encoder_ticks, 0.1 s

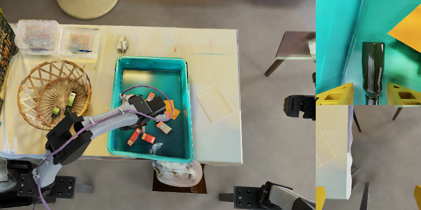R joints -12 77 97 -84 -7 -12, 274 -438 312, 44 3 -90, 3 -100 -2, 93. L joints -54 128 95 -67 -18 -73, 262 123 26, 14 32 -94, 32 -91 -27, 31. Camera -7 -13 1116, 30 2 -95, 6 -100 0
1912,2929,3151,1093,1970,1912,93,1431,3510,3130,1281,1848,1214,31

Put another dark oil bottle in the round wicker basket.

1912,2929,3151,1093,1970,1912,93,1435,3511,3124,1309,1847,1224,31
